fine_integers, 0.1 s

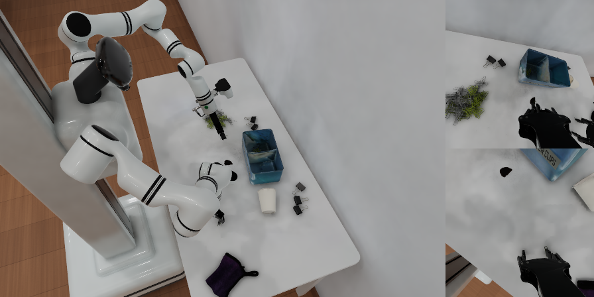R 246 -243 16, -3 3 -100, 64 -77 -4, 62. L 391 28 114, 26 -32 -91, -8 -95 31, 6. Camera 129 -678 1088, 20 54 -82, 94 -34 0
24645,-24262,1600,-29168,-10520,263,6200,39051,2799,11357,27957,-487,3817,561

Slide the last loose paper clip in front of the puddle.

23640,-22240,1589,-29822,-8213,143,6196,41802,2480,12334,27820,-878,4586,0
